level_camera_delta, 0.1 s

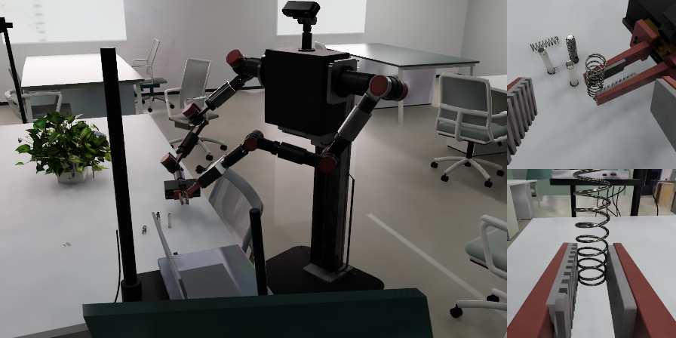R -265 769 1746, 22 5 -97, -98 0 -22, 14. L -225 703 1727, -74 64 19, 25 0 97, 58. Base. Camera 868, 0 34 94, 100 0 0

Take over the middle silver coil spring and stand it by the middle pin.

R499498499500500500493 L500500500500500500499 B500500500
